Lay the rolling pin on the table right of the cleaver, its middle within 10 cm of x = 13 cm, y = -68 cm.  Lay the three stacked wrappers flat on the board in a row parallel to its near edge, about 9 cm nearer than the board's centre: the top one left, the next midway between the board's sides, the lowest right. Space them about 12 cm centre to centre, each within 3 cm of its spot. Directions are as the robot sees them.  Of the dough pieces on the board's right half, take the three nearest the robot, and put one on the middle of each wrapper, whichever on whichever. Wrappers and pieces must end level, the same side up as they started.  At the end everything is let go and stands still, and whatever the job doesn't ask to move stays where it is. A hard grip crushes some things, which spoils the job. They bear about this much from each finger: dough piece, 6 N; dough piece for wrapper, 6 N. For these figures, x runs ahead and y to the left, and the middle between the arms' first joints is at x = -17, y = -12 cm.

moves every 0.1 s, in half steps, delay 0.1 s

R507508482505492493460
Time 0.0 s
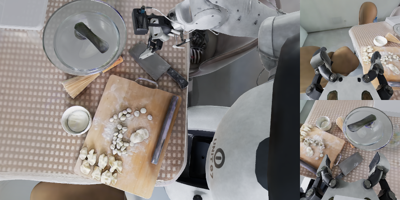C578 R489687339420559488487502599121e615661330 L463677195407524529530500596120e599656157

R513516465512482487460
R524528434517472482460
R534538414520468476460
R540544394521462471460
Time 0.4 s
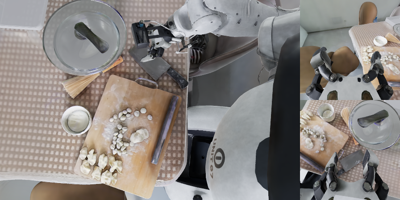C578 R491690332427566485476496597077e615659333 L463677195407524529530500596120e599656157

R541546388523458471475
R541546386525456471490
R540544384527454470500
R538542384527452470500
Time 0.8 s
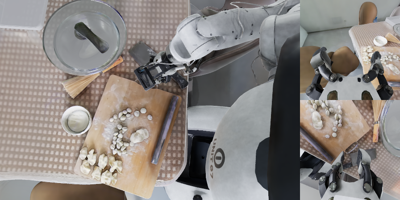C578 R500701311449584480449489585038e608657344 L463677195407524529530500596120e599656157

R536542385525452471500e368544512
R535542387525454471500e318506540
R534542391525456473500
R532542412529456472500e231418533
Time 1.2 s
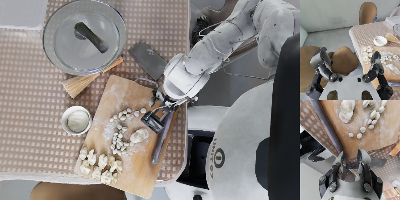C578 R509710287476596483423491563038e582663349 L463677195407524529530500596120e599656157

R532544424533454471500e227406489
R523540453536458475500e264410463
R512532477535462481500e312420445
R492516500523478493500e401450462
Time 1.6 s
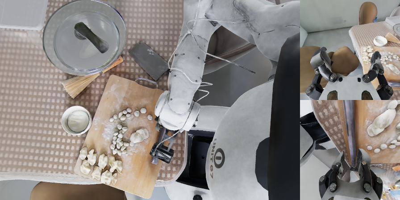C578 R517717269497599490409502542038e543653350 L463677195407524529530500596120e599656157

R486502503509494502500
hold
hold
hold
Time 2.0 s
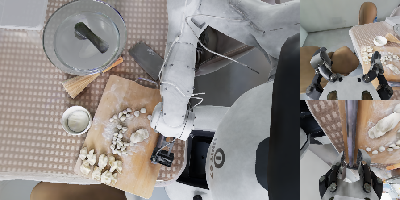C578 R516719269501600500406500533038e530647345 L463677195407524529530500596120e599656157

hold
R502496512
R507492525
R512492540
R515496546e512454542
R514500540e503450534
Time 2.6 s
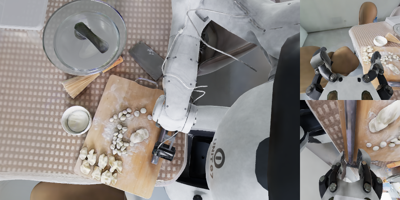C578 R517718275501600500406501533038e533644350 L463677195407524529530500596120e599656157

R507500533
R503500518
R503500506
hold
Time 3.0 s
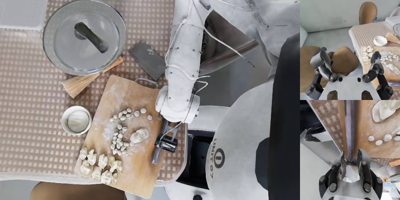C578 R519718280500600501406500533038e534638354 L463677195407524529530500596120e599656157

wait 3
R505500513
R510500529
R509500523
R504500507e497486505
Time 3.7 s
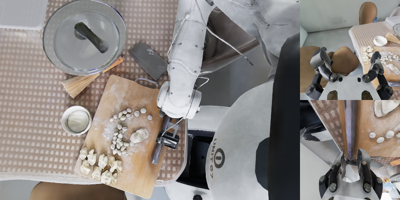C578 R520718283500600500406500533038e537637357 L463677195407524529530500596120e599656157

Re492488500
hold
hold
hold
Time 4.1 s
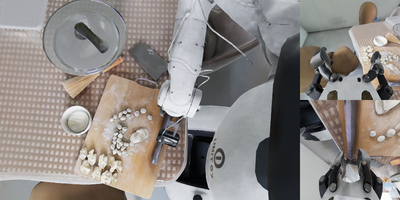C578 R520718284500600501406500533038e536636357 L463677195407524529530500596120e599656157

R495498483
R489496465
R481498447
R477500437e433496442
R481502447e439484449
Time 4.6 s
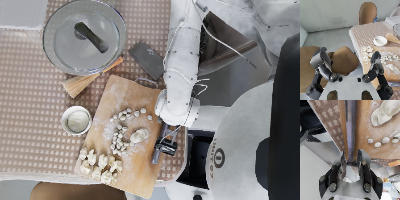C578 R518717277500600500406500533038e531637352 L463677195407524529530500596120e599656157

R479504465
R489504486
R495502497
hold
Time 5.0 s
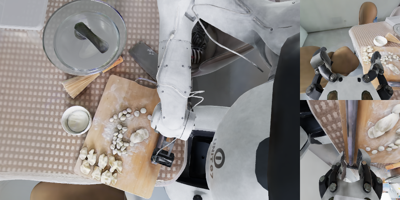C578 R516718269500600500406500533038e522636344 L463677195407524529530500596120e599656157

hold
R498512502
R498522502
R500530502
R500534500e484488489
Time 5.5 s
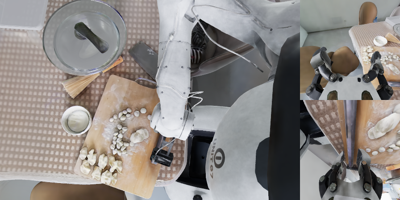C578 R515720269500600500406500533038e523637344 L463677195407524529530500596120e599656157

R502532502e481484487
R495524507
R497518505
R498512500
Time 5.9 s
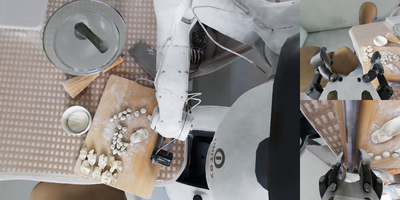C578 R515726269500600500406500533038e520636342 L463677195407524529530500596120e599656157

R502508500500498500492e491492494
R500504500500498500492e491490496
R497500505502500500484
R496500503500500500484
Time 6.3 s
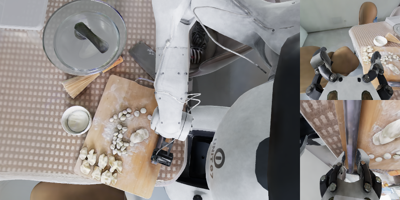C578 R516727269501600500405501533029e519635341 L463677195407524529530500596120e599656157

R498500500500500500486
R498500500500500500489
R498500500500500500492
R498500500500500502492
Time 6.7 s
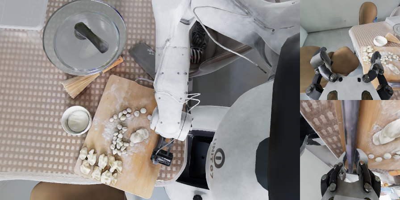C578 R516727269501600500405501533024e519635341 L463677195407524529530500596120e599656157

R500492500
R500482500
R500470500
R500464500
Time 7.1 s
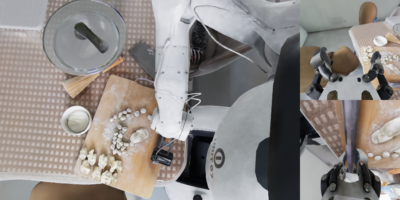C578 R515725269500600501405500532024e519634341 L463677195407524529530500596120e599656157

R500468498e488468500
R500472498e485466497
R498484500
R500494500
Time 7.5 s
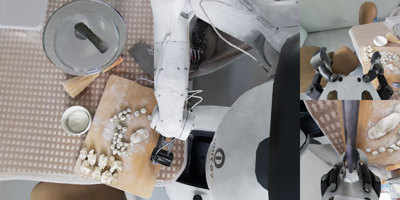C578 R515720269500600500406500533024e517629342 L463677195407524529530500596120e599656157

hold
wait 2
R502494520
R500490543
R498490582500502500490
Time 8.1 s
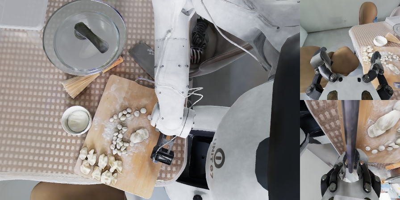C578 R515719270500600500405500532024e518628343 L463677195407524529530500596120e599656157

R495492609
R495494631
R496496637502504500490
R497498639502506500490
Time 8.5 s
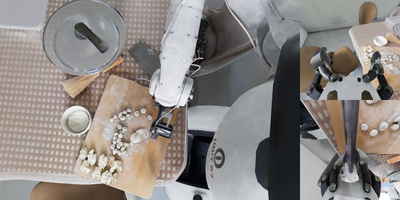C578 R515717291500600500405500532024e533621359 L463677195407524529530500596120e599656157

R495500640500506500490
R493500640500506502490e634492541
R491500642502508502490e625500526
R495500642500508500490
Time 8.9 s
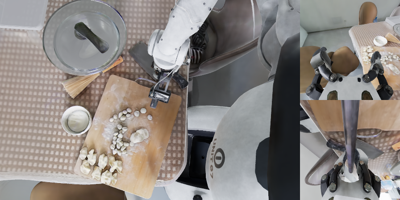C578 R514717322501600500406501533024e561616371 L463677195407524529530500596120e599656157

R495500642
R494500644502506502490
R494498644502506502490
R494498644
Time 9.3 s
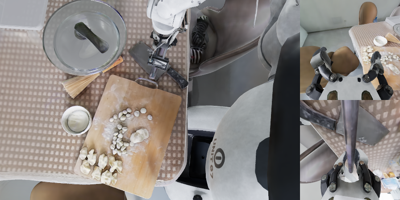C578 R513717350501600499406501534024e577615373 L463677195407524529530500596120e599656157

R494498646
R494504644
R496508644
R497538609
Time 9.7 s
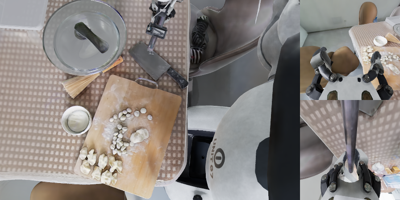C578 R512718378500600499406501535024e580615372 L463677195407524529530500596120e599656157

R501564575
R509564533
R511550516
R507532503e487516498
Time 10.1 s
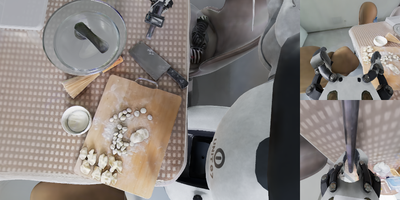C578 R511728391500600500407500536024e572616373 L463677195407524529530500596120e599656157

R507522503e496514499
R504512501502502500514
R502506502502500500513
R500500500500500500509
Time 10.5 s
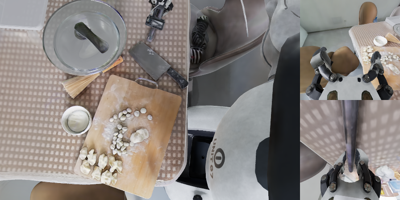C578 R512732391500600500407500537026e571618372 L463677195407524529530500596120e599656157

hold
hold
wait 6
R500476502
R500452502
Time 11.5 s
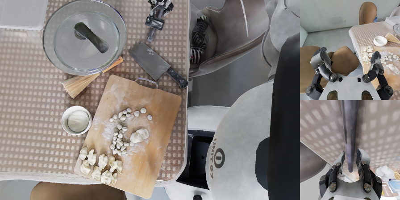C578 R512731391501600500407501537035e571618373 L463677195407524529530500596120e599656157

R489446474500498502520
R481450447498496502520
R475462405498494502513
R473472381500492502500
